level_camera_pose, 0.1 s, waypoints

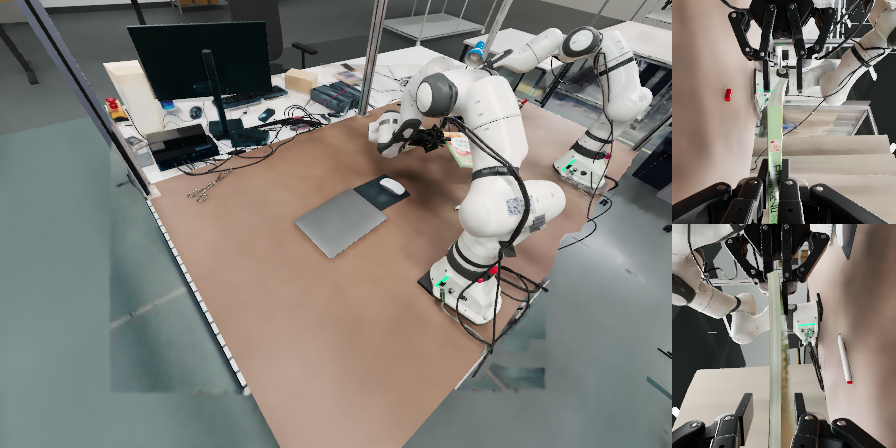R 655 608 1116, -21 -3 -98, 0 100 -3, 39. L 548 610 1043, 100 1 -3, 1 -100 1, 11. Camera 767, 7 76 65, 100 -9 0
R664652529479497402500600497039 L637653511600501497501400501011

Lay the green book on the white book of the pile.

R663652527478499402499600499031 L637652511600500497500400500000
